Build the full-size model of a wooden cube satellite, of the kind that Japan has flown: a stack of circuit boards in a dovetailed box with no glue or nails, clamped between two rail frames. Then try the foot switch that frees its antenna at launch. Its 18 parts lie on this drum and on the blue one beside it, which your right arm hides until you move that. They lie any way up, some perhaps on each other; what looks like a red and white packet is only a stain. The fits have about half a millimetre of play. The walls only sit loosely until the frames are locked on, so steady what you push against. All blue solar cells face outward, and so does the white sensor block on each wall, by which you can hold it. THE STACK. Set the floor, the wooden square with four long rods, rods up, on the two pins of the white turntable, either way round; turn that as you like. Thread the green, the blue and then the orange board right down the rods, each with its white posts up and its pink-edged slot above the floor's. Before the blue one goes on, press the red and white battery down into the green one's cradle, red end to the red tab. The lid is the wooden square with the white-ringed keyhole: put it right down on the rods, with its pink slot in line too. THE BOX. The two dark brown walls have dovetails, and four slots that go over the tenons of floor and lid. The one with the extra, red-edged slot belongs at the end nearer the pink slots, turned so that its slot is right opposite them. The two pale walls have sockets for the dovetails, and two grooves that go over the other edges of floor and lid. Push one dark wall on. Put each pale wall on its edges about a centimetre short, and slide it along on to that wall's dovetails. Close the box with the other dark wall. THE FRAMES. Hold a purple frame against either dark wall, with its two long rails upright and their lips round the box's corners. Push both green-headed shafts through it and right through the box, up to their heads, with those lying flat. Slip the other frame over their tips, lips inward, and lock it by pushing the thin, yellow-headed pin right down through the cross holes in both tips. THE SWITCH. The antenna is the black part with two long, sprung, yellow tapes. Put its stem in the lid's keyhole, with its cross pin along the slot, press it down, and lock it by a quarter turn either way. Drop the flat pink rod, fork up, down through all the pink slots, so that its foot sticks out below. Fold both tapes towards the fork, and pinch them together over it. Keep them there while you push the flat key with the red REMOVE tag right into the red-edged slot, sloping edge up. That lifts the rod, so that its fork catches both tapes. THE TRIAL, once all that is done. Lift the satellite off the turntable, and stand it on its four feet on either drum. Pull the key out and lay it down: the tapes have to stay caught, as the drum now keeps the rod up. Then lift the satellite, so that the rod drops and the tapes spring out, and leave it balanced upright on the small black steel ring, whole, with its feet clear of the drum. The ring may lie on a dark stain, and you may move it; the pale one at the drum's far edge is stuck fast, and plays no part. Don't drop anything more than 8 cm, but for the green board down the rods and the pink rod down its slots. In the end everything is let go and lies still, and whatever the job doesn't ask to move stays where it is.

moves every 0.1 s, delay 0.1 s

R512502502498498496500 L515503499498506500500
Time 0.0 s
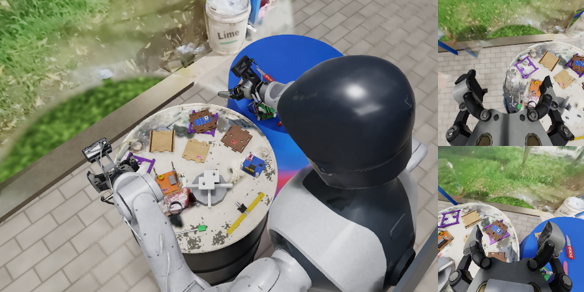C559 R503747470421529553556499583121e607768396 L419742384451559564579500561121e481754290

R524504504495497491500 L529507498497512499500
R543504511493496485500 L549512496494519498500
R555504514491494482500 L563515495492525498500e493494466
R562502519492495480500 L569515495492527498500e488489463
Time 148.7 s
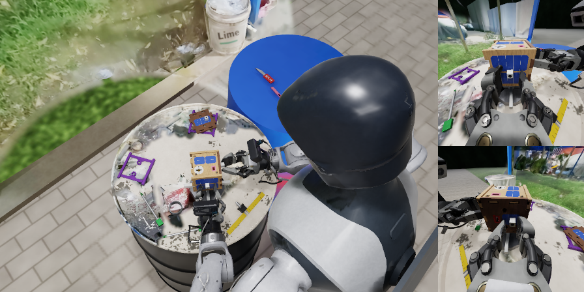C559 R499766396401500485485498599023e634741426 L490767381491490599600500509032e479739249

R500500500
R500500500
hold
hold
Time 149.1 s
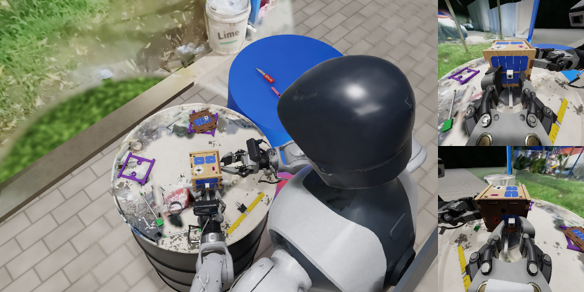C559 R499767397401500486486498599024e634741426 L490767381491490599600500509032e479739249

R500500498
R509499499 L501501491
R519499501 L502502482
R529520499502496491507 L483502479491499498500
R533538496504491482507 L464500480482498497500
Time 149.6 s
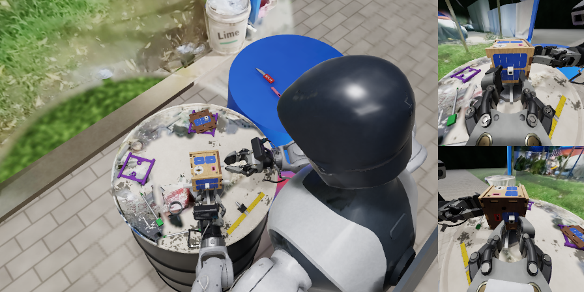C559 R503767397401501484484498599025e637738426 L489768377491493599600500509032e478735246

R527551493505488476509 L447492490477498498500
R518555492506487474506 L438490500474498497500
R498535492504492486500 L447486504480498499500
R480514492501498497500 L460487504486498500500
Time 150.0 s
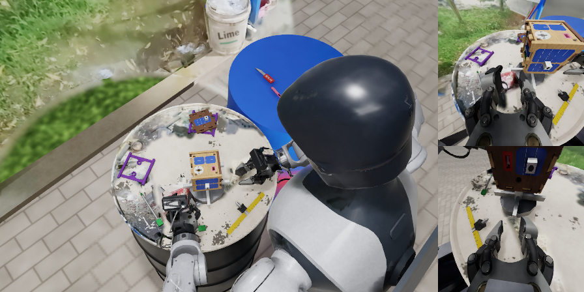C559 R512787394411533470468499595035e639733428 L468768373488528595599497513032e471717241

R478507488 L481493502493499500500
R482505488 L492494501
R491503489
R498501489500501500500e500508494
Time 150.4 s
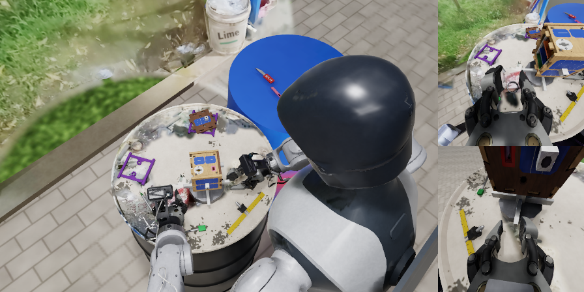C559 R505790391411535469467499594035e633740427 L461766374487537592599499514032e469713242

R502501485500504500500e503509491
R502501479498506500500
R502501473498507500500
R501501471498507500500
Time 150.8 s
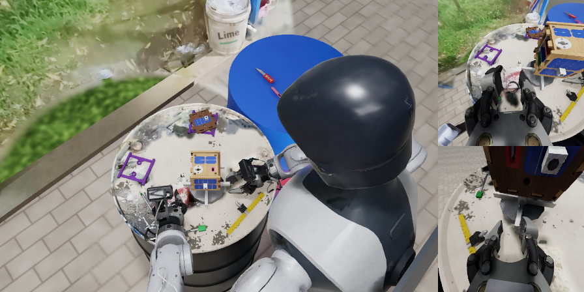C559 R504790387408535480478497597036e633743424 L461766374487537592599499514032e469713242

R500500473498504500500
R500500479498503500500
R502501490498500500500
R505501496498496499500
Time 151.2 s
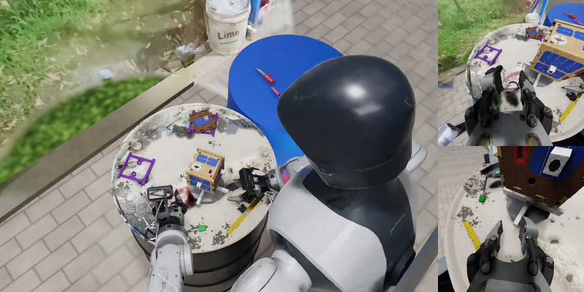C559 R504790381407534485483498599036e632747422 L461766374487537592599499514032e469713242

R504501500500497499500
R501500502
hold
hold
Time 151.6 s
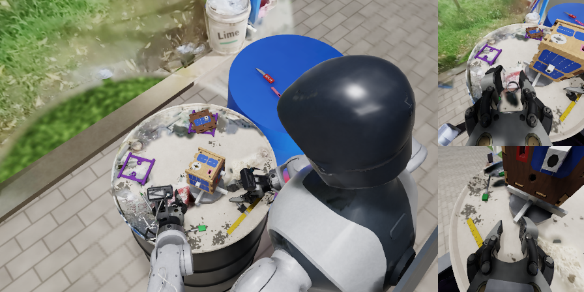C559 R505791381408534482480499598036e634745422 L461766374487537592599499514032e469713242

R509497501
R518493503
R534489514499497500500
R545485526499494500500
R545487544502490499500
